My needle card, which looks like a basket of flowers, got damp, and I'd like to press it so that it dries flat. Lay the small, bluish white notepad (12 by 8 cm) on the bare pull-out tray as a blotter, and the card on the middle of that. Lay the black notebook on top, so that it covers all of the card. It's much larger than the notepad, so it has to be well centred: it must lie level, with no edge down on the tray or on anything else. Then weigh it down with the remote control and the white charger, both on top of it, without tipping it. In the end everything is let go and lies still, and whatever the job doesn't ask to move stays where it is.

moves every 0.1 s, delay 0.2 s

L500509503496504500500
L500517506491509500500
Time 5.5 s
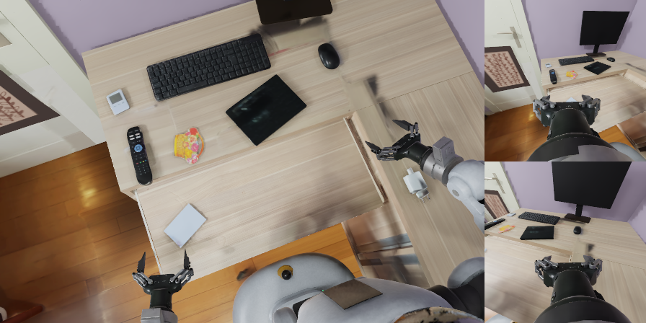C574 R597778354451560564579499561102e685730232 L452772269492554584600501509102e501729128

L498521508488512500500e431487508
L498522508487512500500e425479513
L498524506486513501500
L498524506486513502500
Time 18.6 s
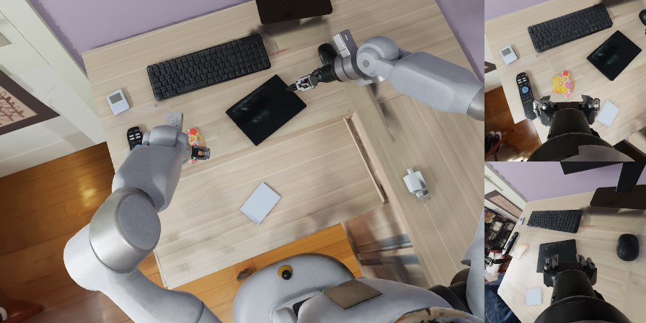C574 R538785390442581513570541559058e643689325 L460790338502597524600499496101e454647261

L497499502
hold
hold
hold
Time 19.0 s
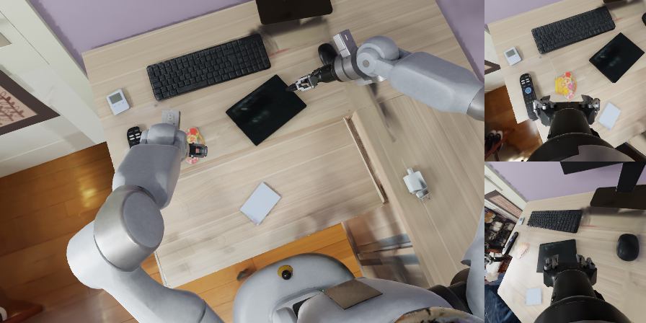C574 R538785390442581513570541559058e643689325 L459790339501597525600500498101e456646262

L502503511
L503506522
L504513527500499500500
L502518525
L501526514
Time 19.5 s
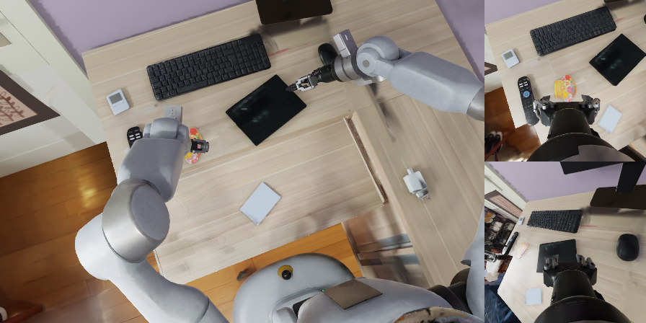C574 R538785390442581513570541559058e643689325 L459792344501597525600500498101e457650265

L500529506501499500500
L499525501
L500519500
L500508502500500500482
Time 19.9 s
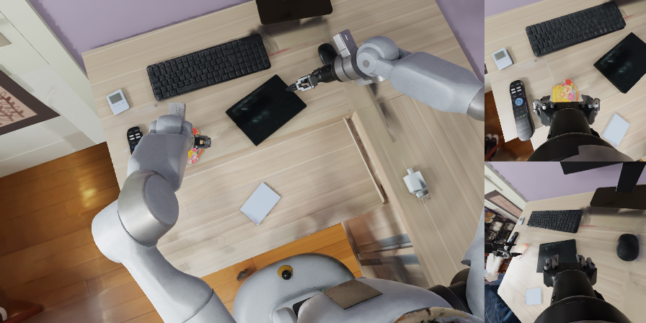C574 R538785390442581513570541559058e643689325 L460802348500597525600500500101e459658271

L501503502500500500482
L501499503500500500486
L502500501500500500494
L501500501500500500494
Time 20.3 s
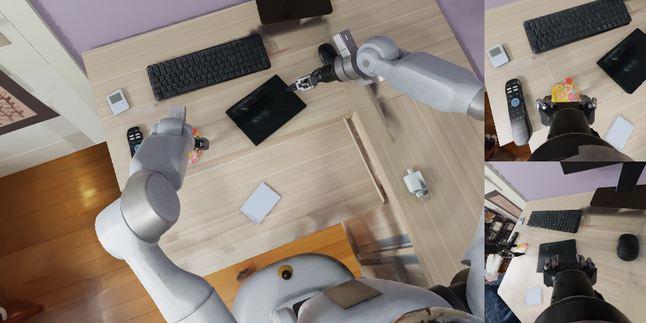C574 R538785390442581513570541559058e643689325 L459806348500597525600500500090e459661272

L501500500500501500494
L501494500500501500504
L501488500
L500470501
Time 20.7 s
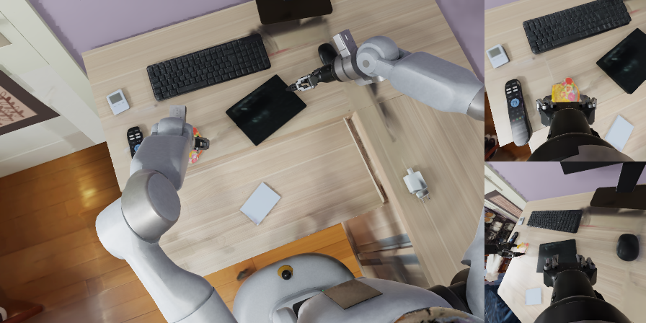C574 R538785390442581512570541559058e643689325 L460806348500597525600500500090e459661272

L500457500
L499469501
L500491499e495495494
L501503495e495502497
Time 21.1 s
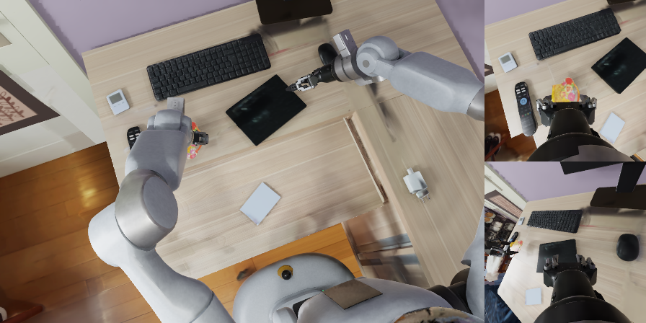C574 R538785390442581512570541559058e643689325 L460793349500597525600500499090e459654269

L500501498
hold
hold
hold
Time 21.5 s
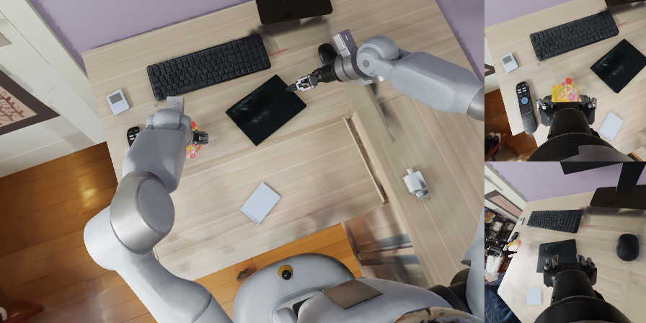C574 R538785390442581512570541559058e643689325 L460793349500597525600500499090e458652268

L506494495500502500500
L512488491500504500500
L520493486500507500500
L525503481500508500500
L529510477499508499500
L528511478499508499500
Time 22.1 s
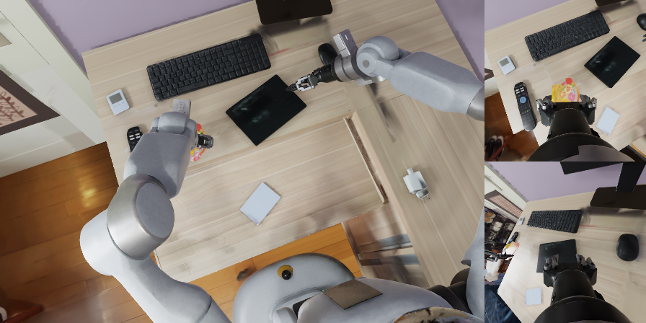C574 R538785390442581512570541559058e643689325 L465790345501597525600501492090e459649266

L527512480500509500500
L527512480500509500500
L528513479499508500500
L527513480499508500500
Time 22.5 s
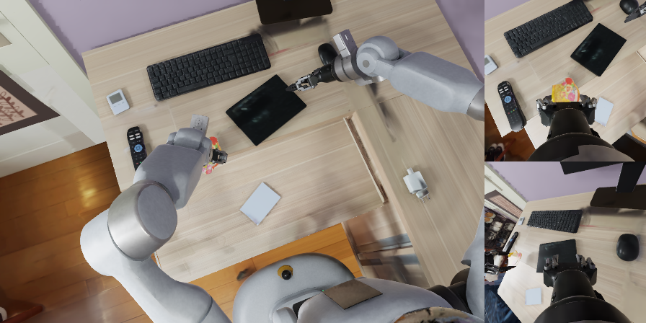C574 R538785390442581512570541559058e643689325 L476795337505597525598500480090e459648266

L527514479500508499500e494508500
L526513479500508499500e491510499
L527513478499508499500
L528513480499508500500
